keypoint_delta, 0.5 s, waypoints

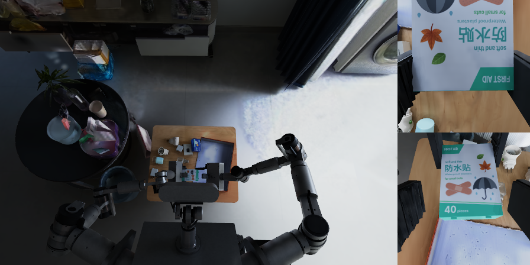R 16 1342 239, -74 66 13, 3 -17 99, 72. L -68 1374 250, 32 94 16, -1 17 -99, 66. Camera 1529, 1 94 35, 100 -1 0

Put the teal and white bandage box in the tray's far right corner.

R500504505500500499499499499 L500500500501493540500507460
